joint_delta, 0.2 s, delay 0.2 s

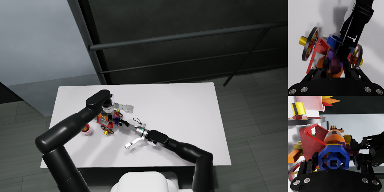R joints 44 18 -81 -71 -45 -5 -26, 467 146 124, 45 89 1, 1 -2 100, 65. L joints -116 27 132 -81 -40 32 -65, 483 175 168, -1 -1 -100, -100 9 1, 25. Camera 50 -2 1277, 46 -3 -89, -6 -100 0

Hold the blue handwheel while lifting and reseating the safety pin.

R497502500496500508504502 L500500500498500500501503
